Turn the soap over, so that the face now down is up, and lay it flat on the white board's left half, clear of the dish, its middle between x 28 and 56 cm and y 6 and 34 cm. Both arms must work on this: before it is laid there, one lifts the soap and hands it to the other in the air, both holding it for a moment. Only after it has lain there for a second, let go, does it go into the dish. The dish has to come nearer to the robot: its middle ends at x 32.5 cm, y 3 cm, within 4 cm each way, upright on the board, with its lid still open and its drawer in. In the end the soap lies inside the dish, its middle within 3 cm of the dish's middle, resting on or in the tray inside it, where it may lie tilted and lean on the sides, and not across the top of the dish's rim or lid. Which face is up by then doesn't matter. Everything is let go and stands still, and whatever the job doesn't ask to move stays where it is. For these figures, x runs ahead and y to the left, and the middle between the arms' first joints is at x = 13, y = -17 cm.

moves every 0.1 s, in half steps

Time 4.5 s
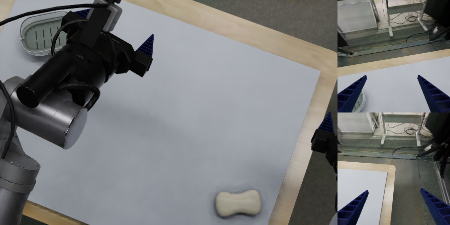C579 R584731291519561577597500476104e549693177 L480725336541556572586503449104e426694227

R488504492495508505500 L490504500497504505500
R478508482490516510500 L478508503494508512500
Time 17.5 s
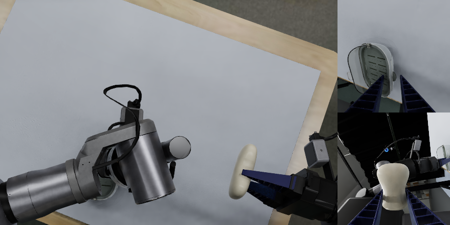C579 R526716265408486536478596480044e574686199 L472769271478597507597523491036e428692248

L511452495500500500509
L520436498499500494518
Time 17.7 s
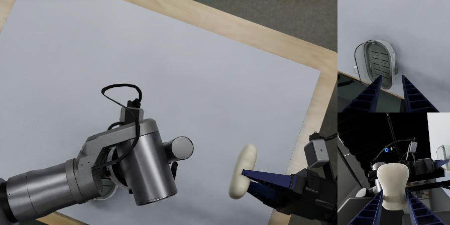C579 R526716265408486536478596480044e574686199 L473763270478597506597522491045e428691250

L525430501497500488514e476460592
L520436508500502490508
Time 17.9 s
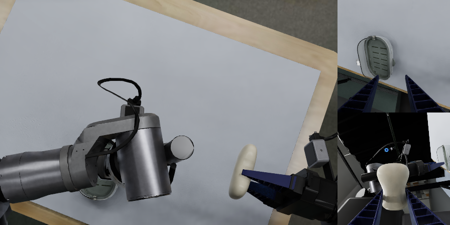C579 R526716265408486536478596480044e574686199 L475757270482598505598518492055e425688257

L522450514496504480500
Re512492506 L524462507489502470500e445466531
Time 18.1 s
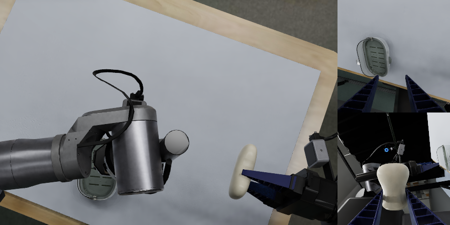C579 R526716265408486536478596481044e574685199 L478752270491600502599510490056e422684262

Re513492505 L518466514488498466505e432460528
R498506498 L520466514490500465505
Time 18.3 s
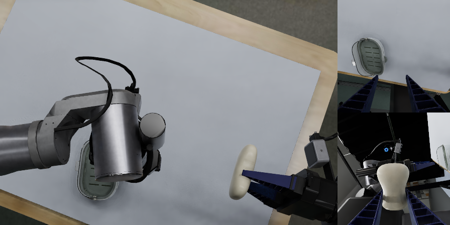C579 R526716265408486536478596480044e575685199 L480749272503600497599497490059e415681264

L521466512488500464505
L520468508486500464500
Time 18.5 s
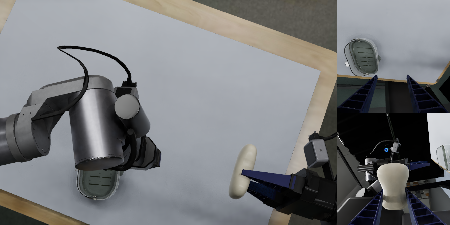C579 R526716265408486536478596480044e575685199 L482745272516598492598483489061e409678263

L518468514488498466500e449474491
L517468513488498466500e452476488
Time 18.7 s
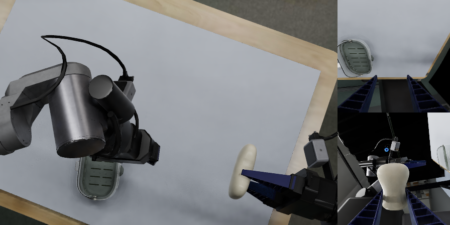C579 R526716265408486536478596480044e575685199 L484742273529595488595470490062e404676262

R494500501 L517468513488498466505
R489498505 L517468511486496466505
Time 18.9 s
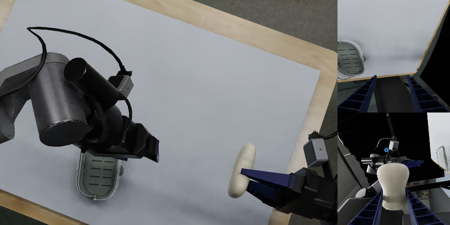C579 R526716266408486536478596481044e575685199 L487738274541590483590457492065e400674260

R481496506e506496499 L515470513487496468505
R477496505e504498499 L515470513487498468500
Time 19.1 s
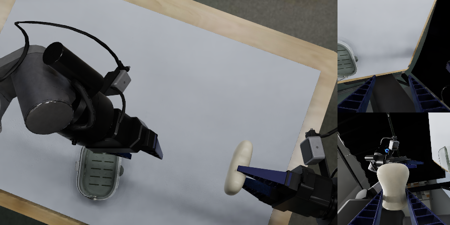C579 R524715267408486536478596481044e575685198 L489735275552583479584446495067e398673258

R472498504 L515470513486498466500
R471496509 L514470515486496466500
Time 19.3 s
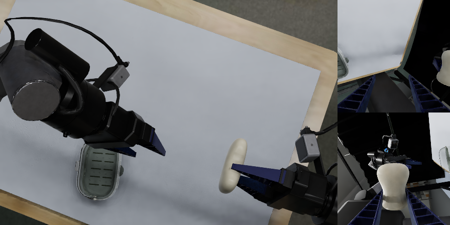C579 R521715268408486536478596481044e575685198 L490731276562575475577436497068e397673257

R469496507 L516470515487496468505
R469496507 L517470513486498466505
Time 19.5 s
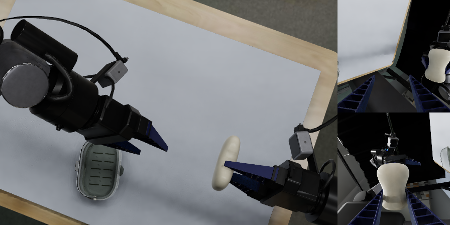C579 R518715269408487536478596481044e574685198 L492728277570565472568427500071e397674255

R469496507 L517470513486498466505
R471496509502498502490 L515472513485496469500
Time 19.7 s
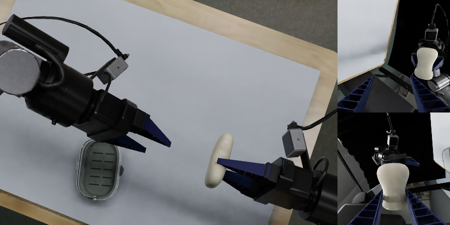C579 R516714270408486536478596481044e573686198 L494724278578554469558419504074e399676254

R473496508 L517470513486498466500
R475496508 L517470513487498468500
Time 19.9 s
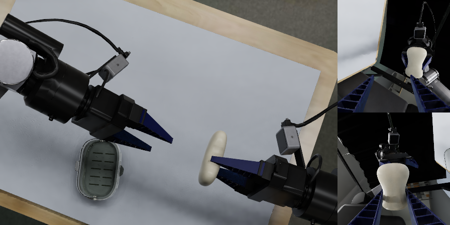C579 R513714271408486535478596481044e572686199 L496721278584543467548413509074e401678253

R484498504 L511482512492498481500
R488498501 L508484510492498483505
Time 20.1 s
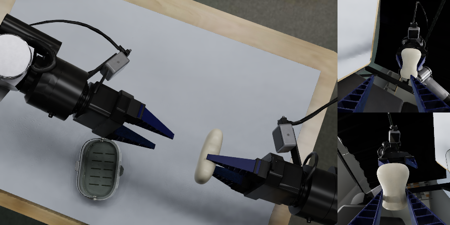C579 R512713271408486535478596482044e572687199 L497719279587536466542410511075e403680253

R490500500 L512480508491500479505
R490500500 L512482508492500481500
